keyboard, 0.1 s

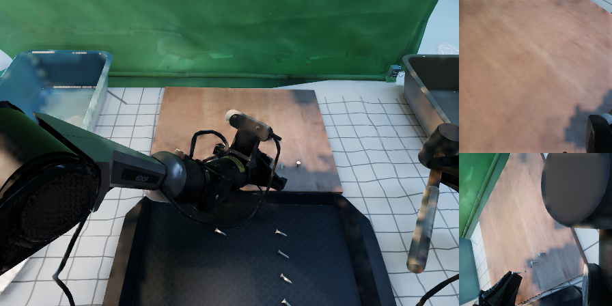R 360 408 344, -49 53 69, 49 82 -29, 19. L 83 480 421, 52 52 68, 80 -3 -60, 6. Camera 531, 2 74 67, 100 -3 0

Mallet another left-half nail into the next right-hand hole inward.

R> x19 L> d1 f3 w1 x5
